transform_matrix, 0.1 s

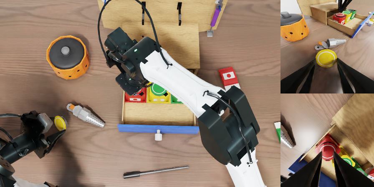R 352 68 89, 14 10 -99, 68 -73 2, 27. L 230 302 50, 60 -62 -50, -72 -70 0, 51. Camera 11 34 915, 35 2 -94, 1 -100 -2
right matrix: 0.717 0.684 0.135 0.352 0.676 -0.729 0.103 0.068 0.169 0.018 -0.985 0.089; gripper: 0.027
left matrix: 0.351 -0.718 0.601 0.230 -0.358 -0.696 -0.623 0.302 0.865 0.004 -0.501 0.050; gripper: 0.051

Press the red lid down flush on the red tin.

right matrix: 0.721 0.684 0.109 0.349 0.680 -0.729 0.078 0.066 0.132 0.018 -0.991 0.072; gripper: 0.026
left matrix: 0.350 -0.719 0.600 0.230 -0.356 -0.695 -0.625 0.302 0.866 0.005 -0.499 0.050; gripper: 0.047
